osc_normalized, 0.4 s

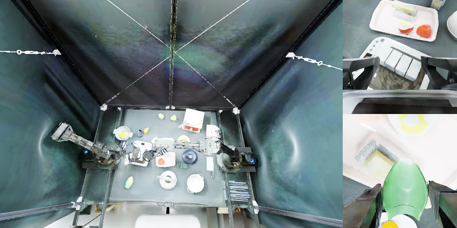R 38 46 118, 5 -6 -100, 79 61 0, 32. L 9 225 114, 20 -72 -67, -96 -29 3, 65. Camera -218 7 1238, 44 -1 -90, 2 -100 2

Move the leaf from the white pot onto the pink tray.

[0.226, 0.057, -0.138, -0.002, -0.009, -0.177, 0.21, 0.000, 0.000, 0.000, 0.000, 0.000, 0.000, -1.00]
